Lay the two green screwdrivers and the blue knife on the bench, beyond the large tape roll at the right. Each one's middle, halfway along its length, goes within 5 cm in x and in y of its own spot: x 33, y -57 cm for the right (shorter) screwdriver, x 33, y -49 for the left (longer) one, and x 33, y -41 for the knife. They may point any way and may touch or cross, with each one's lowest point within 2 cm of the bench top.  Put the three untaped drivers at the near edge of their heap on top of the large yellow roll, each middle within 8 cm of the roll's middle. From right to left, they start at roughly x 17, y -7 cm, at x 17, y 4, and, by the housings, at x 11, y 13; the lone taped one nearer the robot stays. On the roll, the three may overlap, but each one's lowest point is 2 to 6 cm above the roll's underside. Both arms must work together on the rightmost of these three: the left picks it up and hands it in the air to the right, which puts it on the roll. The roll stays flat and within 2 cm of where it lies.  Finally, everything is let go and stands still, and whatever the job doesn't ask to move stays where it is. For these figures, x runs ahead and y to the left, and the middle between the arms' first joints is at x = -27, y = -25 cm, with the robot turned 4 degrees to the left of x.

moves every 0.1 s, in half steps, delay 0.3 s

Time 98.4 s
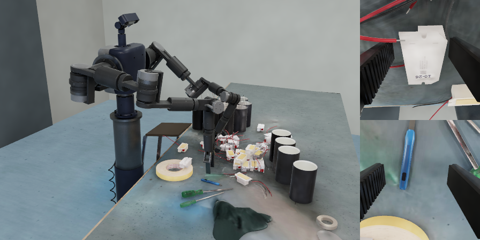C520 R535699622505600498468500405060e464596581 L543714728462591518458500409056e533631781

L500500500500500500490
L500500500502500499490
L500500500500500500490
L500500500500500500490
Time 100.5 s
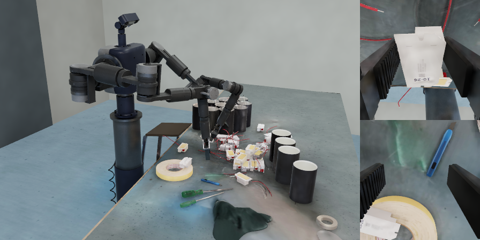C520 R533685641514599502496502400060e465588582 L543696716458591507485501401042e533625776

R496442576502468489500 L496442436499464498500e508470493
R496442576502470489500 L502444442501464497500
R494440577500468489500 L498442437497464499500
R495442574500468489500 L496444437498464501500
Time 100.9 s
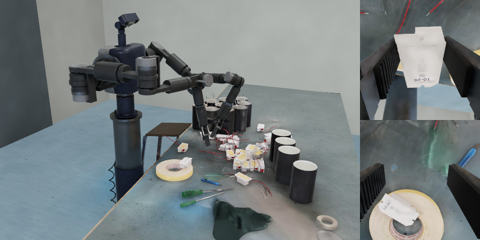C520 R532673656521598507520502402060e467582585 L542684703458590495515501401042e534620773

R495444574502470489500 L496444437498464501500
R496456559501476491500 L496454448499472498500
R497464546500482494500 L498462458499478498500e506476498
R500482523501492496500 L497480480498490501500e508482504
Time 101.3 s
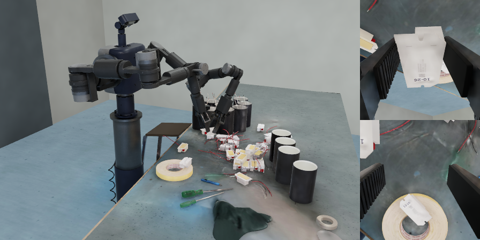C520 R531661671526596513542501409060e468577590 L542673689461590483542501409042e534616771

R499494509 L504494499
hold
hold
hold
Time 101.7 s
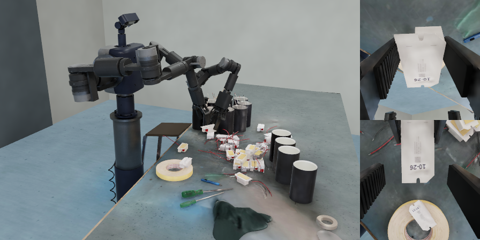C520 R531656678528595516550500413060e469575592 L541667684463590478551500414042e534613769

hold
L492472496
L483448495
L484442491
L486446490
L492468495
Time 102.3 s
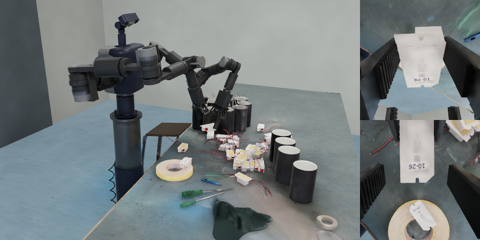C520 R531656678528595516550500413060e469575592 L540663684463590479551501414042e534611769

L499490496
hold
hold
R501500497500500500495
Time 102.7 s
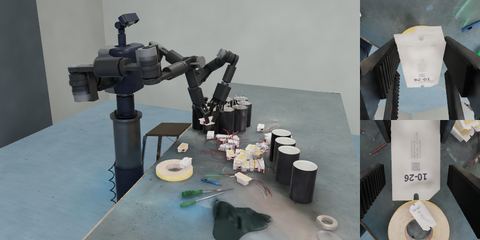C520 R531656678528595516550500413060e469575592 L538656683463591478551500414042e535608768

R500500500500500500495
R500500500500500500495
R500500500500500500490
R500500500500500500490
R500500500500498500490
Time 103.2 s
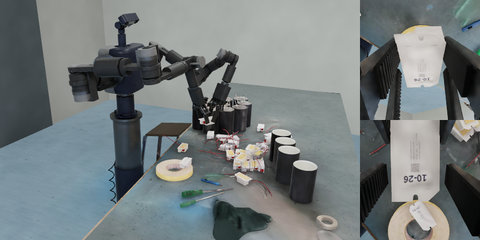C520 R531656678528595516550500413055e469575592 L538656682463590478550500414042e535608768

R500500500500500500490
R500500500500500500490
R500500500500500500490
R500500500500500500495
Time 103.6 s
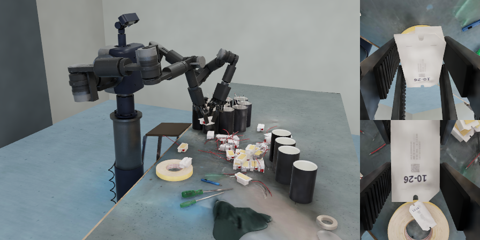C520 R531656678528595516550500414042e469575592 L538656682463591478551500414042e535608768

R500500500500500500495
R500500500500500500495
R500500500500500500505
hold
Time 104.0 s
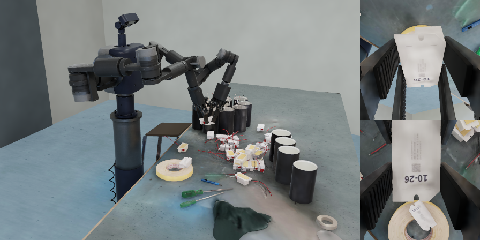C520 R531656678528595516550500414042e469575592 L538656682463591478551500414042e535608768

hold
L500500500500500500515
L500500500500500500515
L500500500500500500512
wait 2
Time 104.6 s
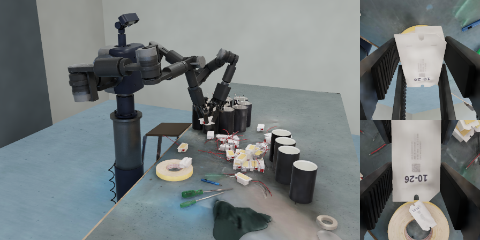C520 R531656678528595516550500414042e469575592 L538656682463590478550500414052e535608768

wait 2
L514480510
L528462518
L534458517
L531460516
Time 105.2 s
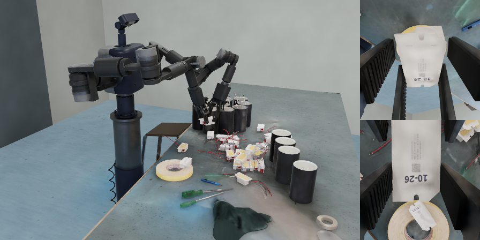C520 R531656678528595516550500414042e469575592 L538655683463590478550500413054e535606768

L518476508
L507492502
hold
hold
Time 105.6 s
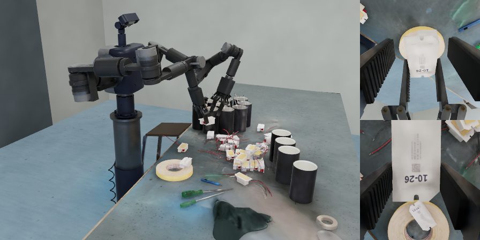C520 R531656678528595516550500414042e469575592 L544647686463591478550500414054e536600768

hold
R499510485500498500500e495506487
R490540448499492498500e478522452
R470576407497486499500e455542412
R441608373496482499500e430560383
R406630360498478501500e400570366
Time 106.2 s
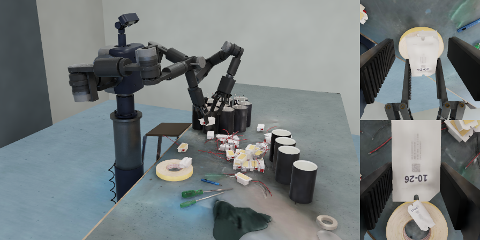C520 R530659674529594517553499415042e466578586 L544647686463591478550500414054e536600768

R372636364499476504500e378568368
R350626384499476504500e366560383
R347602413502480506500e370546407
R366572440504484505500e390530431
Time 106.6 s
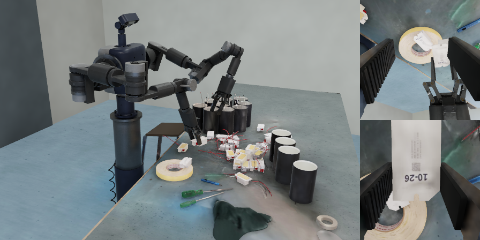C520 R513683648526594520568497427042e449588565 L544647686463591478550500414054e536600768

R413542466503492503500e429516462
R463518486e471508485
R492504496
hold
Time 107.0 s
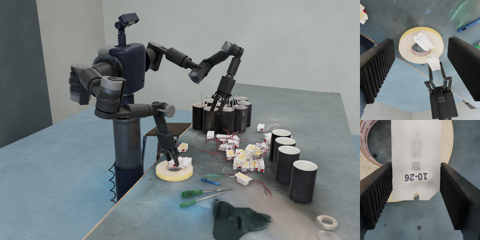C520 R487700635521595524576500436042e429596549 L544647686463591478550500414054e536600768

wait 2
R500510500
R501520502
R499524503
R499524503e513496506
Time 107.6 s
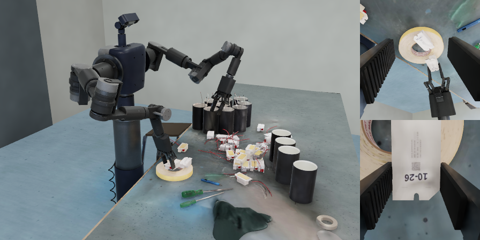C520 R486700635521595525576500436042e427597548 L544647686463591478550500414054e536600768

R498524501e515492507
R497526497
R501512502498500501514
R498504501501500502513
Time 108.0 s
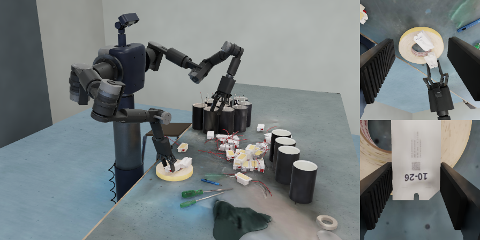C520 R486706636521595525577500436042e428598549 L544647686463591478550500414054e536600768

R500500500500500500511
hold
hold
hold
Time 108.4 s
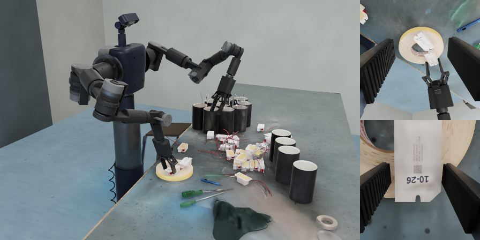C520 R486707636521595525577500436053e429598549 L544647686463591478550500414054e536600768

hold
R499478496
R495456491
R503444467493500505500
R507442444485500512500e510432505
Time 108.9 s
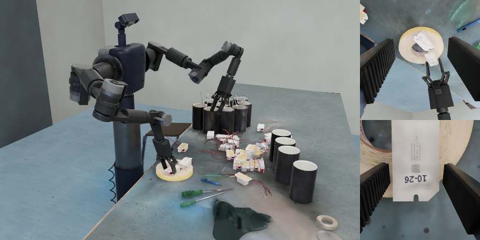C520 R485706636520595524577500436053e429596549 L544647686463591478550500414054e536600768

R516452450486500509500e516438509
R514462463489500506500
R508482480494500502500
R505494496
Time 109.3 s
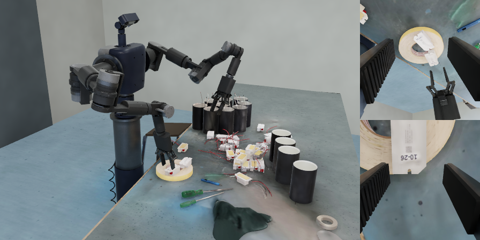C520 R486695627514597518577500436053e429588549 L544647686463591478550500414054e536600768

hold
hold
hold
hold
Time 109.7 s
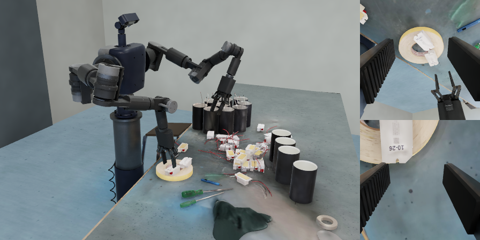C520 R486693625513598515577500436053e430584549 L544647686463591478550500414054e537600769

L501502502e501502502
L506504506499504496500e503504508
L515508512495508493500e507506512
L521514518495512491500e509510520
L526520525495516491500e511512524
L530524530493520488500e512516532
L535530536493522486500e514520539
L537534544492526484500e515524546
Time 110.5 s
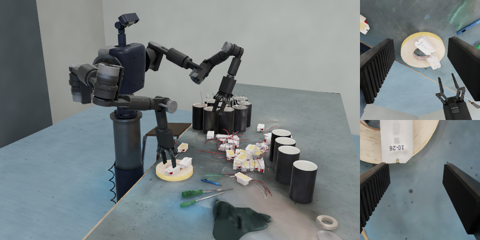C520 R486693625513598515577500436053e430584549 L548649689466592478542493409054e538602773

L539538548492530484500e516524550
L539542554493534481500e515524554
L537544561493536481500e513526559
L532546565495540481500e512528564
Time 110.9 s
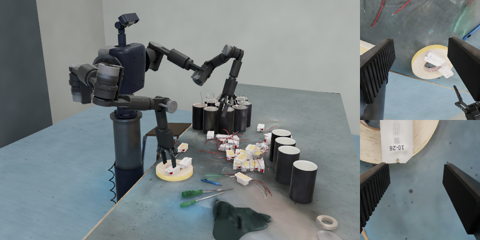C520 R486693625513598515577500436053e430584549 L556655697473594478520483404054e541606781

L529548568495542481500e511526564
L526552571498544482500e508526569
L521552575499546481500e506524568
L513552576500548483500e503524573
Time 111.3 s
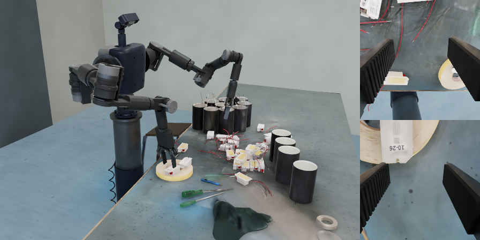C520 R486693625513598515577500436053e430584549 L562664709481596480486477404054e543611793

L507554578501550485500e501522574
L504554582501552485500e498520577
L496554582502552487500e496518576
L489550581503550490500e492514573
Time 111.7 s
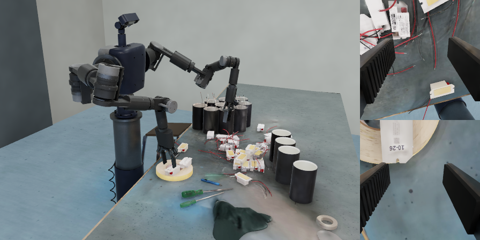C520 R486693625513598515577500436053e430584549 L565675724488598485448481417054e544615807

L484550580504550492500e491512569
L481546577504550492500e490510567
L475544577504550494500e488508566
L472540574505548496500e486506562
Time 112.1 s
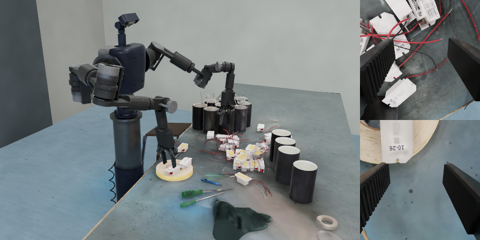C520 R486693625513598515577500436053e430584549 L564685740491599490418487445054e543618822

L470538569504544499500e487504558
L467532561502540499500e488500553
L468530558502538499500e486500550
L469526554504534501500e488498543
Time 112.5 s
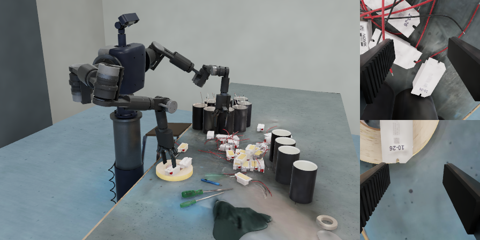C520 R486693625513598515577500436053e430584549 L558693754492600495403491478054e541620834

L470522547503530501500e490498536
L476516539501526502500e490498531
L479512531503518501500e492498524
L485510523503514501500e495498517
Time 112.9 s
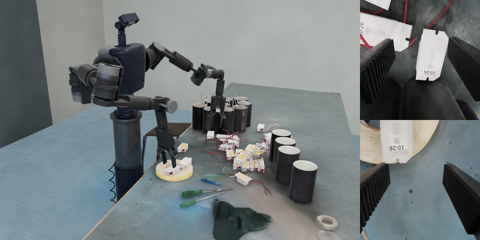C520 R486693625513598515577500436053e430584549 L552698764491600498400492505054e539620843

L490506514501508502500e495500510
L496502506e498500507
hold
hold
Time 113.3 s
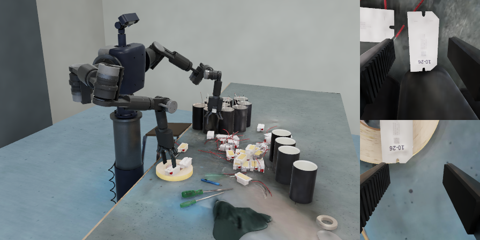C520 R486693625513598515577500436053e430584549 L549700769491600501402491516054e537619846

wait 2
L499510504
L498520507499500498500
L497524510e481546505
L495524510e480544503
L491528503
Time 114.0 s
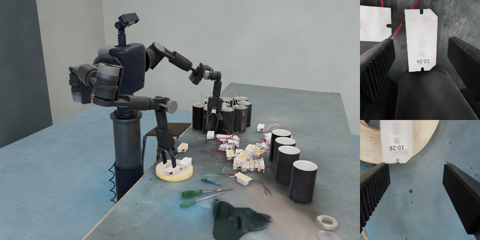C520 R486693625513598515577500436053e430584549 L549702769491600500402491516054e536621847

L494526506499500498500
L496524508
L501522515e489520506
L498522507e480544499
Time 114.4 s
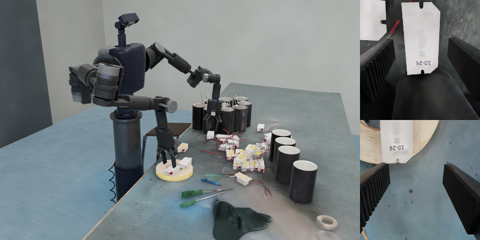C520 R486693625513598515577500436053e430584549 L547708771491600499402491516054e534626849

L492526501
L493526498
L496524499e479546490
L498514501500500500495e482540492
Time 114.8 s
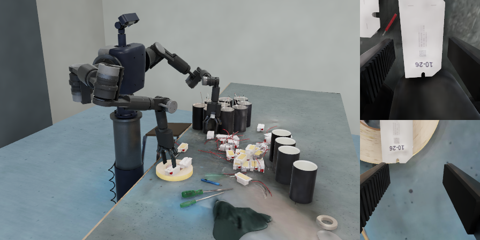C520 R486693625513598515577500436053e430584549 L547712773492600500402492516054e531629850

L494508494498500501495
L497502499500500500495
L499500498500500500490
L500500500500500500490
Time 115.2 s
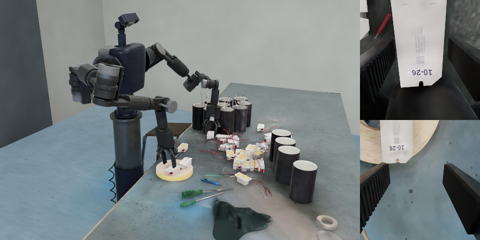C520 R486693625513598515577500436053e430584549 L547715773492600500402493516050e529635849

L500500500500500500490
L500500500500500500490
L500500500500500500495
L500500500500500500495
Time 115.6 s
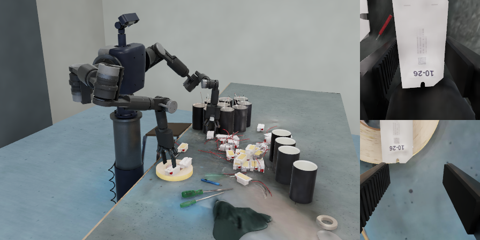C520 R486693625513598515577500436053e430584549 L547715773493600500402493516042e529635849

L500496500500500500495
L500494500500500500505
L499464496501500502500e520466497
L497434492501502504500e544420497
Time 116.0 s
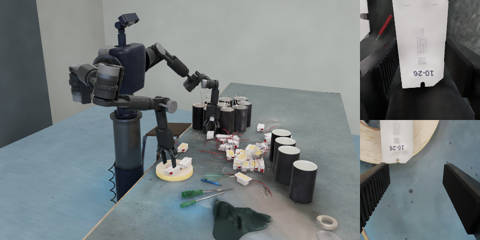C520 R486693625513598515577500436053e430584549 L547715773492600500402492516042e530632849

L512420464502514499500e541450460
L517420430501526497500e531500416
L508426404498530501500
L506426400496530501500
L509424401497530499500e520500386
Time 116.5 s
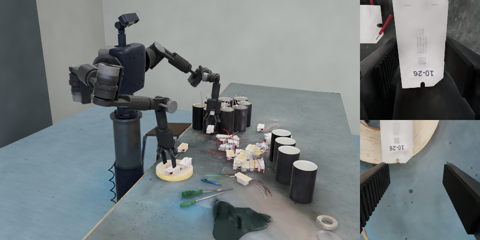C520 R486693625513598515577500436053e430584549 L546701766490599503404490526042e537624841

L508424404499530498500e512504381
L501430397496530501500
L504426401497532499500
L506438421497524499500e498486401
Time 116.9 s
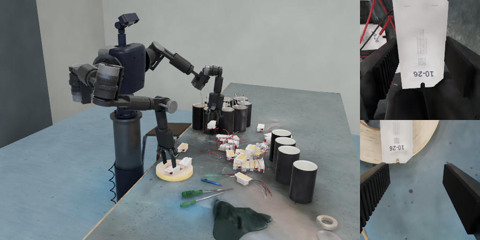C520 R486693625513598515577500436053e430584549 L548686747491599505412490547042e542623820

L503450437497518499500e488504415
L494476460498510501500
L495492485
hold
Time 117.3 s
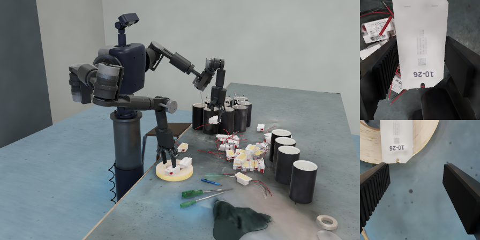C520 R486693625513598515577500436053e430584549 L550673732492600505422491562042e543619802

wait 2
L480524475e491518482
L425580406494500502500e462560437
L345632331488502507500e422606390
L268644282478504510500e379628361
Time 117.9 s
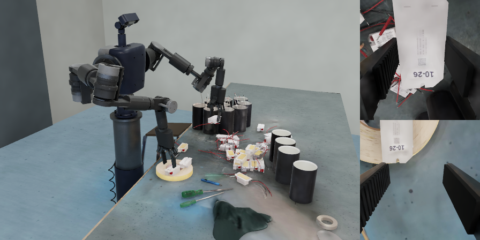C520 R486693625513598515577500436053e430584549 L549673728494600505423492563042e538624792

L341580366486504507500e417578417
L325548370483504511500e407564419
L302536340474498510500e385564412
L326514378478502510500e405546430
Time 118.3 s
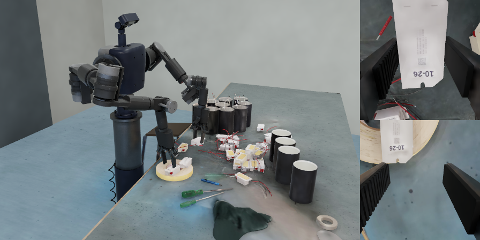C520 R486693625513598515577500436053e430584549 L515697694489599494424495564042e523640774

L418500449491502505500e455518470
L479500490
hold
hold
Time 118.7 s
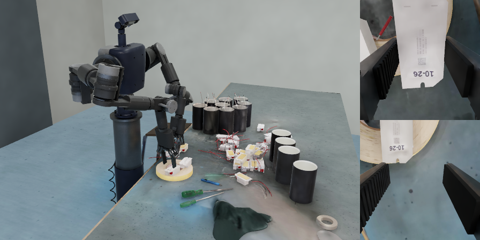C520 R486693625513598515577500436053e430584549 L486701671485597480423501564042e508649762

hold
L501510497
L501520496
L501524496
L501524496e470524498
L501514497500500500514e471522498
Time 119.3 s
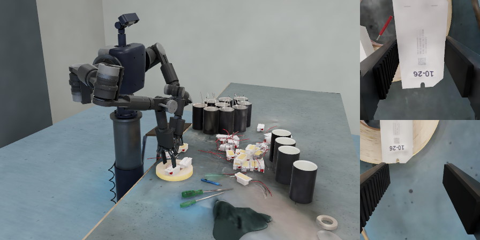C520 R486693625513598515577500436053e430584549 L487703670485597480423501563042e506650762

L490504497499500503513
L498500501501500502510
hold
hold
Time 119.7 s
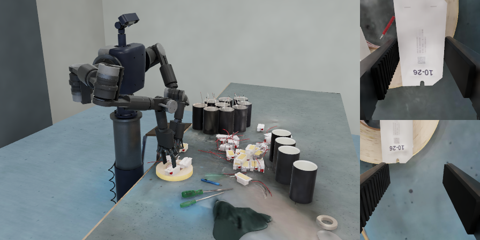C520 R486693625513598515577500436053e430584549 L487706670485597481423501564051e503653762

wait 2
L503472503
L505442507
L509414507
L514400510
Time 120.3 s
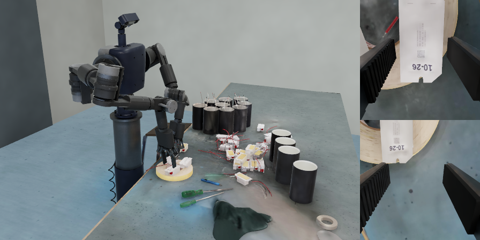C520 R486693625513598515577500436053e430584549 L487705671484597482423499563053e504651761

L513414508
L510434505
L507464502
L504488499
